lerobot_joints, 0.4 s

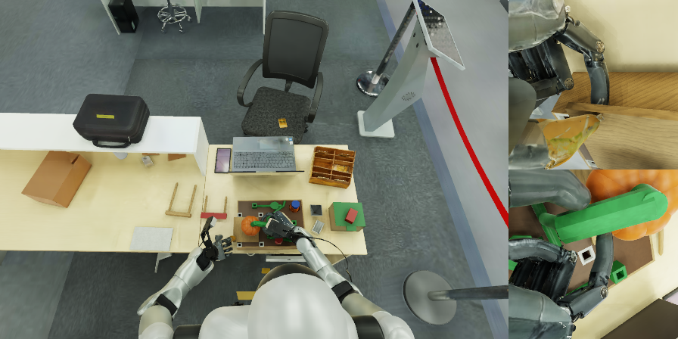R joints -27 1 28 -66 24 10 -3, 402 6 136, -3 89 -45, 99 11 13, 22, tips 28 112 124, 18 141 135, 2 107 74, -20 110 78, -39 109 74. L joints -26 21 -46 -80 73 28 30, 374 135 58, 30 -95 -4, -3 -5 100, 6, tips 56 -119 109, 54 -133 126, 28 -105 68, 7 -114 72, -12 -119 68. Camera 79 48 1291, 46 -1 -89, -4 -100 -1
{"right_j1.pos": -27.4, "right_j2.pos": 1.4, "right_j3.pos": 27.9, "right_j4.pos": -65.7, "right_j5.pos": 24.5, "right_j6.pos": 9.8, "right_j7.pos": -3.4, "right_grip.pos": 24, "right_thumb_x.pos": 28.1, "right_thumb_y.pos": 111.9, "right_thumb_z.pos": 123.9, "right_index_x.pos": 18.1, "right_index_y.pos": 140.8, "right_index_z.pos": 134.5, "right_middle_x.pos": 2.0, "right_middle_y.pos": 107.0, "right_middle_z.pos": 74.1, "right_ring_x.pos": -19.5, "right_ring_y.pos": 109.9, "right_ring_z.pos": 77.7, "right_little_x.pos": -39.4, "right_little_y.pos": 108.5, "right_little_z.pos": 74.1, "left_j1.pos": -26.0, "left_j2.pos": 21.3, "left_j3.pos": -45.8, "left_j4.pos": -79.8, "left_j5.pos": 72.7, "left_j6.pos": 27.9, "left_j7.pos": 30.0, "left_grip.pos": 7, "left_thumb_x.pos": 55.9, "left_thumb_y.pos": -119.5, "left_thumb_z.pos": 108.8, "left_index_x.pos": 54.3, "left_index_y.pos": -133.4, "left_index_z.pos": 125.7, "left_middle_x.pos": 28.4, "left_middle_y.pos": -105.1, "left_middle_z.pos": 67.7, "left_ring_x.pos": 7.3, "left_ring_y.pos": -114.3, "left_ring_z.pos": 71.9, "left_little_x.pos": -12.5, "left_little_y.pos": -119.5, "left_little_z.pos": 68.1}

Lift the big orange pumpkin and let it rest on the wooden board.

{"right_j1.pos": -27.4, "right_j2.pos": 1.4, "right_j3.pos": 27.9, "right_j4.pos": -65.7, "right_j5.pos": 24.5, "right_j6.pos": 9.8, "right_j7.pos": -3.4, "right_grip.pos": 0, "right_thumb_x.pos": 28.1, "right_thumb_y.pos": 111.8, "right_thumb_z.pos": 124.0, "right_index_x.pos": 18.0, "right_index_y.pos": 140.5, "right_index_z.pos": 134.4, "right_middle_x.pos": 2.0, "right_middle_y.pos": 107.0, "right_middle_z.pos": 74.0, "right_ring_x.pos": -19.5, "right_ring_y.pos": 109.9, "right_ring_z.pos": 77.6, "right_little_x.pos": -39.4, "right_little_y.pos": 108.5, "right_little_z.pos": 74.1, "left_j1.pos": -26.0, "left_j2.pos": 21.3, "left_j3.pos": -45.9, "left_j4.pos": -79.5, "left_j5.pos": 72.7, "left_j6.pos": 28.3, "left_j7.pos": 30.4, "left_grip.pos": 26, "left_thumb_x.pos": 55.7, "left_thumb_y.pos": -115.5, "left_thumb_z.pos": 112.2, "left_index_x.pos": 56.6, "left_index_y.pos": -141.9, "left_index_z.pos": 128.2, "left_middle_x.pos": 28.4, "left_middle_y.pos": -105.1, "left_middle_z.pos": 67.7, "left_ring_x.pos": 7.3, "left_ring_y.pos": -114.3, "left_ring_z.pos": 71.9, "left_little_x.pos": -12.5, "left_little_y.pos": -119.5, "left_little_z.pos": 68.1}
